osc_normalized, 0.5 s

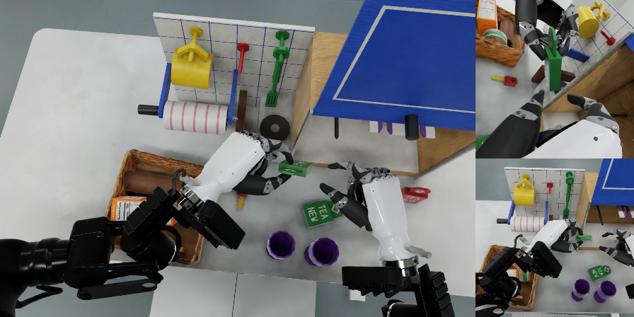R 363 -133 174, 44 84 -32, 80 -21 56, 28, tips -3 141 199, -3 173 212, -20 118 166, -41 124 160, -62 131 156. L 366 -70 184, 14 -93 -33, 88 -4 48, 15, tips 13 123 200, 15 160 215, 27 115 170, 49 119 164, 70 124 158. Camera 176 0 757, 32 3 -95, 13 -99 1

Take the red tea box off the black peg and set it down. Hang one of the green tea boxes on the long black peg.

[0.000, 0.016, -0.010, -0.003, 0.002, -0.003, 0.26, 0.000, 0.000, 0.000, 0.000, 0.000, 0.000, 0.000, 0.000, 0.000, 0.000, 0.000, 0.000, 0.000, 0.000, 0.000, 0.005, -0.047, 0.003, -0.014, -0.003, -0.014, 1.00, 0.000, 0.000, 0.000, 0.000, 0.000, 0.000, 0.000, 0.000, 0.000, 0.000, 0.000, 0.000, 0.000, 0.000, 0.000]
